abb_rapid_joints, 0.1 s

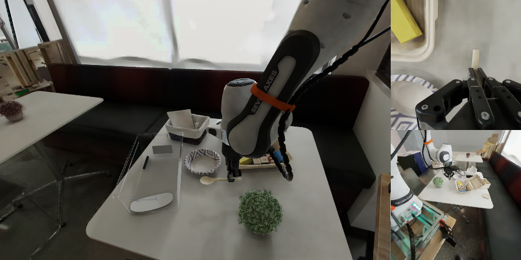R joints 9 28 -4 -135 10 164 -48, 505 31 59, 2 1 -100, -68 73 -1, 10. Camera 281 454 580, 55 -62 -56, -78 -63 -6
MoveAbsJ [8.7,27.5,-3.9,-134.7,10.2,163.7,-47.8], vmax, fine, tool0;
g_MoveTo 9.6;

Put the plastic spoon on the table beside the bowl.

MoveAbsJ [10.5,31.6,-4.9,-130.8,9.7,162.3,-45.5], vmax, fine, tool0;
g_MoveTo 0.0;
